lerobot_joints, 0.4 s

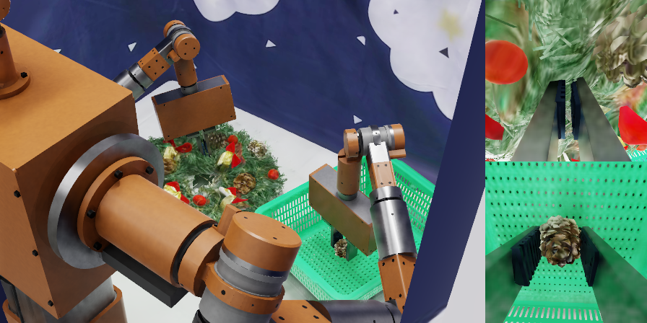R joints 147 -70 -137 -85 48 107 57, 470 -237 36, 12 1 -99, -25 -97 -3, 32. L joints -116 -110 112 -90 -3 115 -87, 495 134 57, 2 -20 -98, 83 -54 12, 4. Camera -358 -640 1071, 58 46 -67, 62 -79 0
{"right_j1.pos": 146.6, "right_j2.pos": -70.0, "right_j3.pos": -137.4, "right_j4.pos": -84.6, "right_j5.pos": 48.5, "right_j6.pos": 106.9, "right_j7.pos": 57.4, "right_grip.pos": 36, "left_j1.pos": -115.8, "left_j2.pos": -109.6, "left_j3.pos": 112.1, "left_j4.pos": -90.1, "left_j5.pos": -3.3, "left_j6.pos": 115.2, "left_j7.pos": -86.6, "left_grip.pos": 4}

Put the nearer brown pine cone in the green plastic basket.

{"right_j1.pos": 145.9, "right_j2.pos": -70.1, "right_j3.pos": -138.0, "right_j4.pos": -84.6, "right_j5.pos": 47.5, "right_j6.pos": 106.2, "right_j7.pos": 57.7, "right_grip.pos": 65, "left_j1.pos": -115.5, "left_j2.pos": -109.4, "left_j3.pos": 112.0, "left_j4.pos": -90.3, "left_j5.pos": -3.5, "left_j6.pos": 115.1, "left_j7.pos": -86.3, "left_grip.pos": 3}
